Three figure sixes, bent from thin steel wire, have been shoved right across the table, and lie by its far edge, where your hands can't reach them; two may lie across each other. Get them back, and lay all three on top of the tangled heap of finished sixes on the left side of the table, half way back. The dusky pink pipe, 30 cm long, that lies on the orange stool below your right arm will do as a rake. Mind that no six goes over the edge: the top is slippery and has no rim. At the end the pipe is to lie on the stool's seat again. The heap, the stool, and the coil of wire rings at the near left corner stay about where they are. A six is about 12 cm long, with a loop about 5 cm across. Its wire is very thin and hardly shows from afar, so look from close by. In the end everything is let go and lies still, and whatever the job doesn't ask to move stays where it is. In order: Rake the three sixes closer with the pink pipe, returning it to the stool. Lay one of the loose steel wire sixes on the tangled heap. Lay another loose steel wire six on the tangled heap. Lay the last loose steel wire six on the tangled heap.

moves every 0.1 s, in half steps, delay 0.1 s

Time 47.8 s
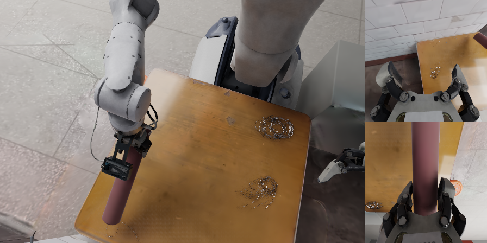C567 R464669297493598479407501536060e467614388 L579615256461558428413501549126e651623345

R495496498
R496496497
R499496498
hold
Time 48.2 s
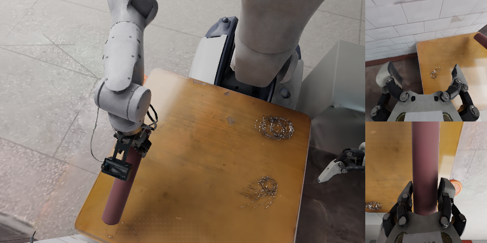C567 R463669297492598479407500536060e466613388 L579615256461558428413501549126e651623345

hold
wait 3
R497504490
R493508479
R487514464
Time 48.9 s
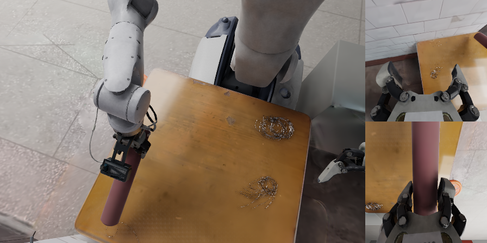C567 R462669295492598479407500536060e468611386 L579615256461558428413501549126e651623345

R482518453e528472455
R485528460e527476461
R486532474498502501490
R494542492
